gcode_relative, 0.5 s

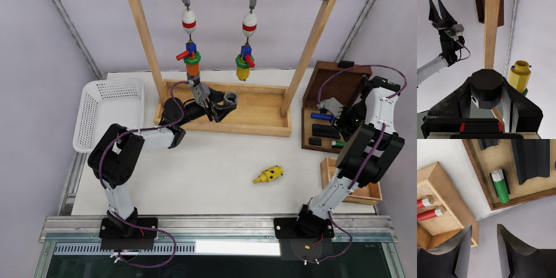R 299 -481 127, 8 12 -99, 88 -47 1, 31. L 371 -52 245, 32 -92 23, 94 33 0, 47. Camera -180 3 948, 50 2 -87, 0 -100 -2

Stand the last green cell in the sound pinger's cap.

T1 G91 G1 X18.3 Y-2.9 Z-52.6 A0.3 B-0.5 C6.8 S31.6
T2 G91 G1 X0.0 Y0.0 Z0.0 A0.0 B0.0 C0.0 S32.0
